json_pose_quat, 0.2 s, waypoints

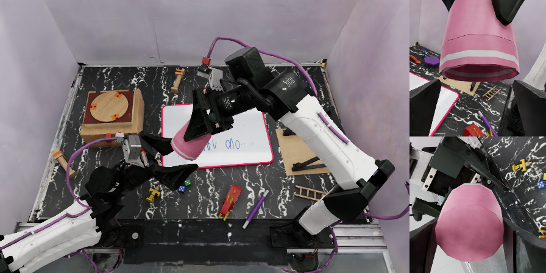R 176 30 363, -3 84 -54, 54 -45 -72, 73. L 150 55 308, 44 -82 35, -89 -35 28, 91. Camera -168 12 930, 51 -1 -86, 0 -100 1
{"right": {"position": [0.176, 0.030, 0.363], "rotation": [0.462, -0.842, -0.252, -0.123], "gripper": 0.073}, "left": {"position": [0.150, 0.055, 0.308], "rotation": [0.527, 0.527, -0.213, 0.632], "gripper": 0.091}}

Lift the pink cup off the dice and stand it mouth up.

{"right": {"position": [0.176, 0.031, 0.363], "rotation": [0.461, -0.842, -0.251, -0.123], "gripper": 0.032}, "left": {"position": [0.155, 0.055, 0.335], "rotation": [0.526, 0.504, -0.197, 0.656]}}
